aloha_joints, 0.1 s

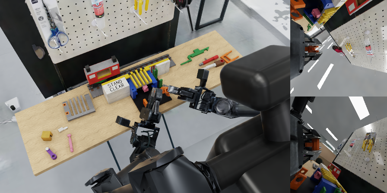R joints -18 -28 57 -71 -93 -11 62, 426 -23 242, 38 79 48, 71 9 -70, 43. L joints -22 29 -79 -78 110 -43 -56, 428 26 251, 60 -60 53, -71 -9 70, 23. Camera -75 335 1080, 50 -26 -83, -45 -89 0
[-0.387, 0.504, -1.374, -1.360, 1.927, -0.756, -0.970, 0.21, -0.316, -0.482, 0.996, -1.236, -1.622, -0.186, 1.078, 0.40]

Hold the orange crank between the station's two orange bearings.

[-0.390, 0.506, -1.375, -1.363, 1.925, -0.755, -0.968, 0.00, -0.316, -0.482, 0.996, -1.236, -1.621, -0.186, 1.078, 0.00]
